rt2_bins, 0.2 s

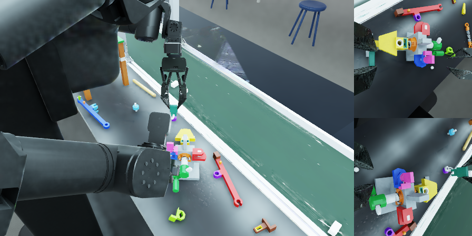R 65 -190 108, 41 47 -78, 74 -68 -1, 27. L 210 -15 157, -29 -39 -87, -79 61 -1, 26. Camera -169 -601 717, 42 62 -66, 83 -56 0

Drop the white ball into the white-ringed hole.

0 120 126 120 126 127 127 183 127 128 127 129 128 128 255
